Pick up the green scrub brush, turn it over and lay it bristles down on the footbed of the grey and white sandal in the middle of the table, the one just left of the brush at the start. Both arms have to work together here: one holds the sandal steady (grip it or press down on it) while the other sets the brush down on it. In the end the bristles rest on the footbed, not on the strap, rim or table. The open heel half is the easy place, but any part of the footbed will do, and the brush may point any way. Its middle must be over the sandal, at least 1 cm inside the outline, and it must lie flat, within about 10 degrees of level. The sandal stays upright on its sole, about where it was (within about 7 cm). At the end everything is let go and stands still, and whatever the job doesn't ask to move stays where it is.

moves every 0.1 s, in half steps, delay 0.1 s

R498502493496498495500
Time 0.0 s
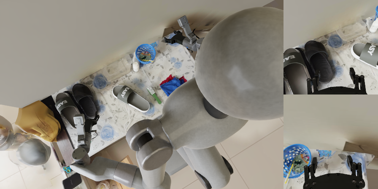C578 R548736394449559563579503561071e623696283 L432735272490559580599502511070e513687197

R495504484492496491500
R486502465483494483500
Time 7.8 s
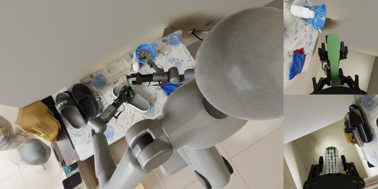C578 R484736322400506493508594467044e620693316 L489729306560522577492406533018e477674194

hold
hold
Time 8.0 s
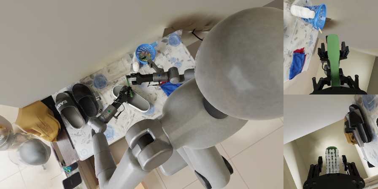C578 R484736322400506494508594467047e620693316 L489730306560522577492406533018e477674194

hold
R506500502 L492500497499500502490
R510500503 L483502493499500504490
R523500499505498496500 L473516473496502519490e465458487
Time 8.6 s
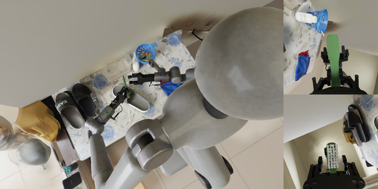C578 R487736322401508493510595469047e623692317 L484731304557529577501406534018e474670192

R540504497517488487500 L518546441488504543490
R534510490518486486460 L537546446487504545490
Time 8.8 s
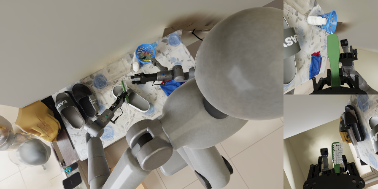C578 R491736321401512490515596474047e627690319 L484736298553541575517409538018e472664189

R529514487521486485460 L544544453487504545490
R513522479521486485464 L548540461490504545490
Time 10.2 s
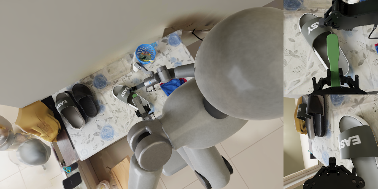C578 R481760308421556475548582531000e608691324 L504761284477581554588493548018e501670181

R490514497505496496500 L510506503497500510490e525512506
R497508500 L506502502
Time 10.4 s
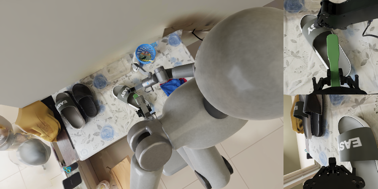C578 R479762307423558475549580534000e605691324 L505762284472580553588499548018e503672182

L506502499
hold
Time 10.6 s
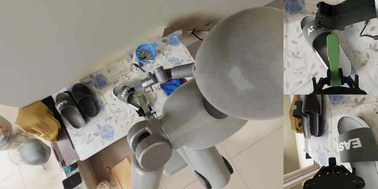C578 R479762307423558474549580534000e604691324 L505762285471580553588500547018e505672182

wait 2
R497522508 L497520500
R495544514 L490540503
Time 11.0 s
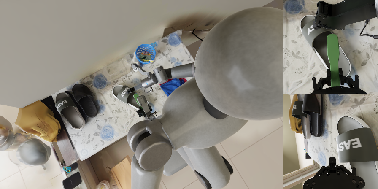C578 R479763307423558474549580534000e603691324 L505763284471580553588500547018e505673182

R503540512 L492552504
R512526507 L495554504
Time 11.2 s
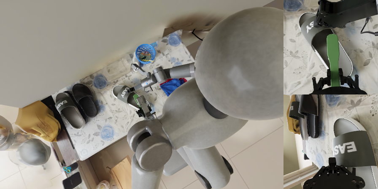C578 R478767309423558474549580535000e601691324 L505766284471580553588500547018e505674183

R514520505 L499552502
R518528506 L500548503
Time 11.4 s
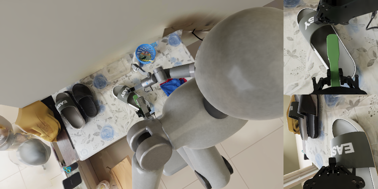C578 R479768309422558474548580534000e601691324 L504772285471580553588501548018e506676185

R518526506 L500536503
R519526504502502494500 L500526503
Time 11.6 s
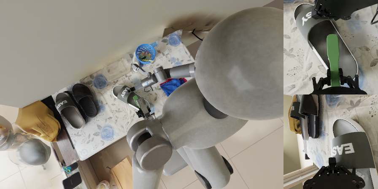C578 R478768309421556474547582534000e601691324 L504778284471580552588501548018e506679187

R519526504503502492500 L500518503
R519526504503502492500 L500512503e512504504
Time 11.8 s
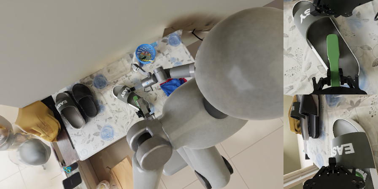C578 R478768309421556474547582534000e601691324 L504780285471580553588501548018e507680188

R519526504502500494500 L500508503e510502503
R519526504502500494500 L498506499
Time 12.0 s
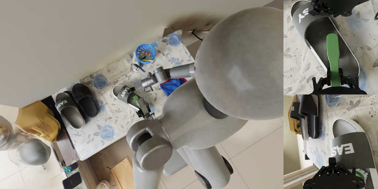C578 R478768309421556474547582534000e601691324 L504781285471580553588500547019e508680189

R519526504502500494500 L500506497498500499518
R519526504503500492500 L500506497498500499518
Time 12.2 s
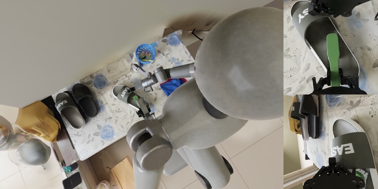C578 R478768309421556474547582534000e601691324 L504781285471580553588500548019e508680189

R519526504503500492500 L498502499500500500515
R519526504503500492500
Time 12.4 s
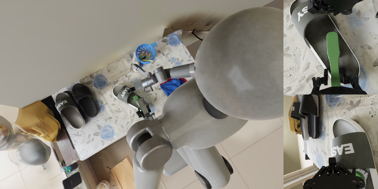C578 R478768309421556474547582534000e601691324 L504782285471580553588500547032e508680189

R519526504503500492500
R519526504503500492500
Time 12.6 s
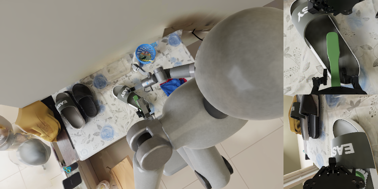C578 R478768309421556474547582534000e601691324 L504782285471580553588500547035e508680189

R519526504502500494500
R519526504502502494500 L500484497
R519526504503502492500 L501466496
R521502505503500492500 L504438488498500499520
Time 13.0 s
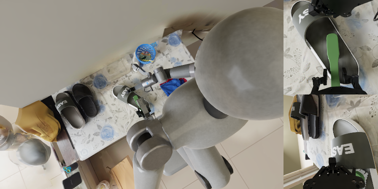C578 R478768309421556474547582534000e601691324 L504780285471580553588500547035e508679188

R524478505502500494500 L507418483498500499520
R525446506500500497520 L507416483500500500513
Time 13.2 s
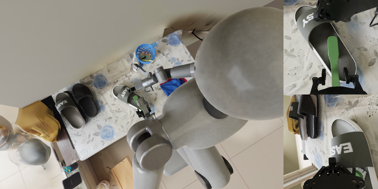C578 R481768310423558475549580535000e603691324 L505773284471580553588500547047e507676185

R518416503499500502520 L509424484e506456465
R514432505500500503516 L507444488e509466474
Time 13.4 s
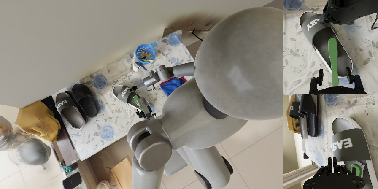C578 R483764310424559475550579535003e606690326 L505766283471580553588500547054e506673182

R508456503e527500497 L504464491
R504478501e513504492 L499484494
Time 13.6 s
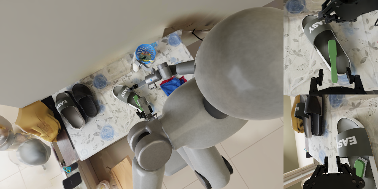C578 R484756311423559475549579535019e611689327 L506759282472580553588500547055e507669179

R500490500 L498496496
L500500497
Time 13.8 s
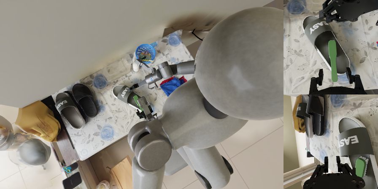C578 R485754311423559475549580535019e612690327 L506758282472580553588500547055e507668179

hold
hold
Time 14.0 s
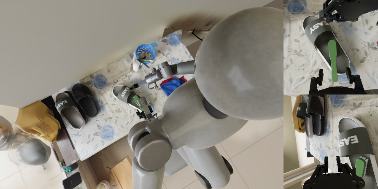C578 R485754311423559475549580535019e612690327 L506758282471580553588500547055e507668179

hold
hold
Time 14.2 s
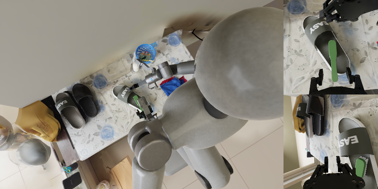C578 R485754311423559475549580535019e612690327 L506758282471580553588500547055e507668179

hold
hold
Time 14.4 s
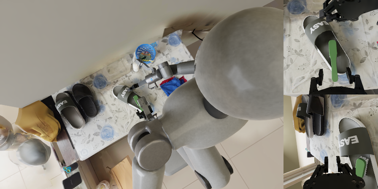C578 R485754311423559475549580535019e612690327 L506758282471580553588500547055e507668179

hold
hold
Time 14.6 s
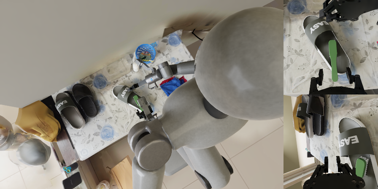C578 R485754311423559475549580535019e612690327 L506758282471580553588500547055e507668179

hold
hold
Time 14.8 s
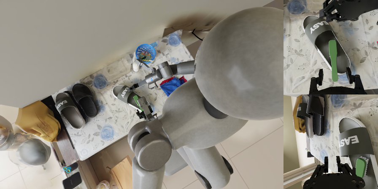C578 R485754311423559475549580535019e612690327 L506758281471580553588500547055e507668179

hold
hold
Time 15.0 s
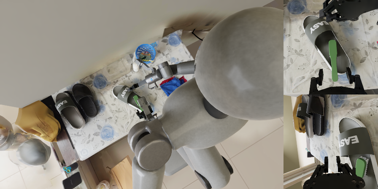C578 R485754311423559475549580535019e612690327 L506758281471580553588500547055e507668179

done
